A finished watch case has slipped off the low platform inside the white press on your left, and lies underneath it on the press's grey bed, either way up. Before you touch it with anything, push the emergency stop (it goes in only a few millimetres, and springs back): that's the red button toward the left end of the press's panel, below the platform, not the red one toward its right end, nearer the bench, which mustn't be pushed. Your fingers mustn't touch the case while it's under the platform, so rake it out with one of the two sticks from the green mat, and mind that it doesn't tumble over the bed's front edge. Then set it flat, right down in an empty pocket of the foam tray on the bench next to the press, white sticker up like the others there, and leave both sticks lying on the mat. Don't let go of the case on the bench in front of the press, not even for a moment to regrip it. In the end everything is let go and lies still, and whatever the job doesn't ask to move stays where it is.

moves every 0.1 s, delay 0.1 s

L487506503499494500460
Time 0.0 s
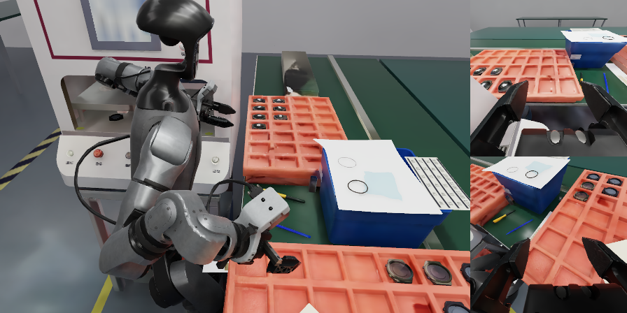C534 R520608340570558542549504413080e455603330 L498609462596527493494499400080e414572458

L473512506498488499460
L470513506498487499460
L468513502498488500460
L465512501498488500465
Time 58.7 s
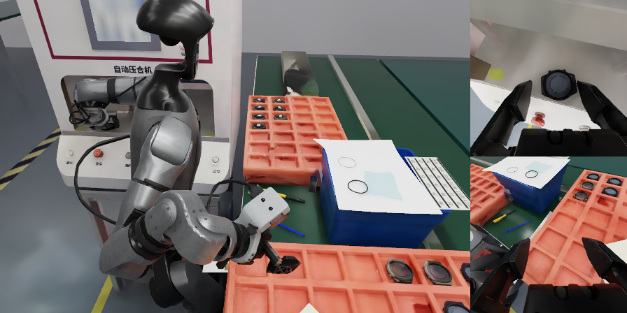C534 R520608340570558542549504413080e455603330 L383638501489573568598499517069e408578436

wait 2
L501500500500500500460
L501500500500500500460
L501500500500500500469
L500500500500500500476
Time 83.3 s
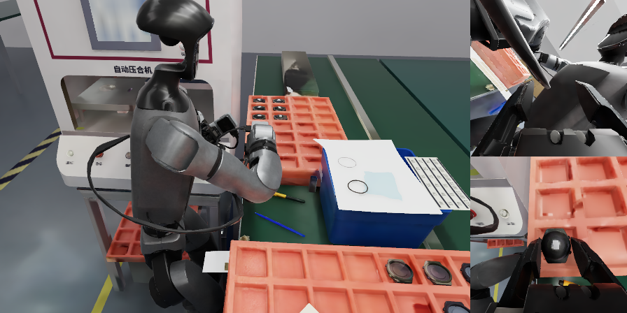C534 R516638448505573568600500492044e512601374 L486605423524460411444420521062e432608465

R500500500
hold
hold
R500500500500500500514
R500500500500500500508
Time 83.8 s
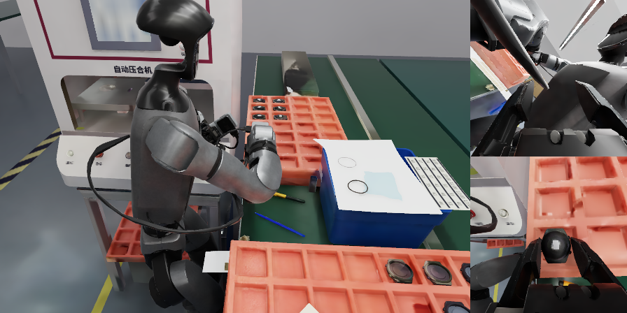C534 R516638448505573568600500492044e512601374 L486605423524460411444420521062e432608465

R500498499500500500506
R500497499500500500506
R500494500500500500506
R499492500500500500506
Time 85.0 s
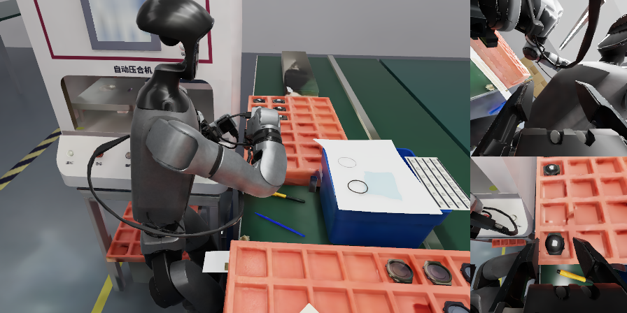C534 R516626446505572569600500493051e514597374 L486605423524460411444420521062e432608465

hold
hold
hold
hold
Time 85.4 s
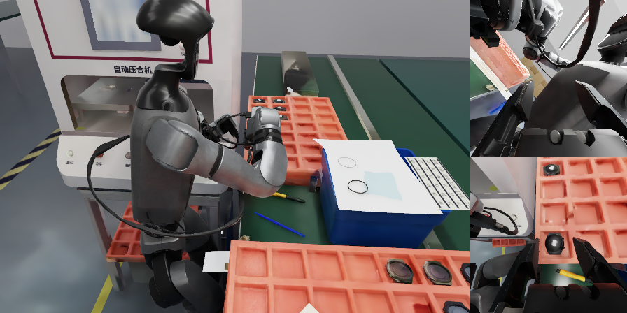C534 R516626446505573569600500493051e514597374 L486605423524460411444420521062e432608465

hold
hold
hold
hold
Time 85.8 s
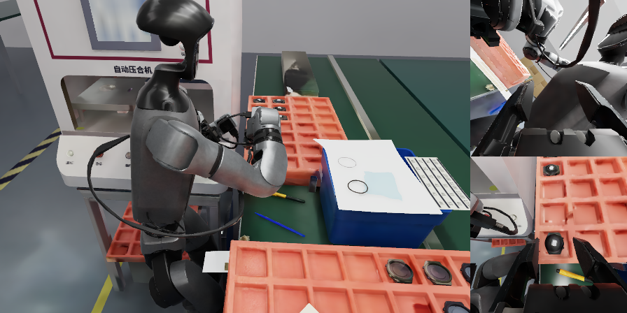C534 R516626446505573569600500493051e514597374 L486605423524460411444420521062e432608465

hold
hold
hold
hold
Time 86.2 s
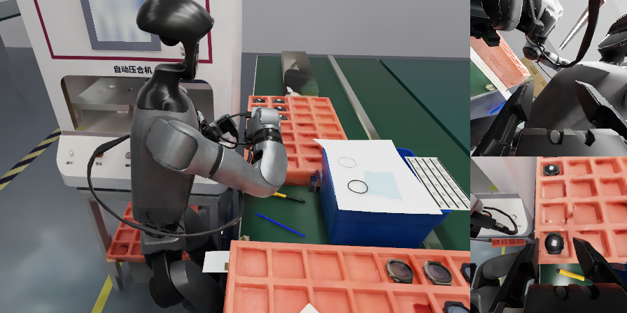C534 R516626446505573569600500493051e514597374 L486605423524460411444420521062e432608465

hold
hold
hold
hold
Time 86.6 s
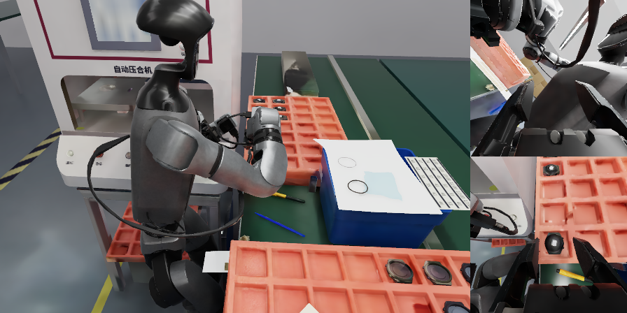C534 R516626446505573569600500493051e514597374 L486605423524460411444420521062e432608465

done
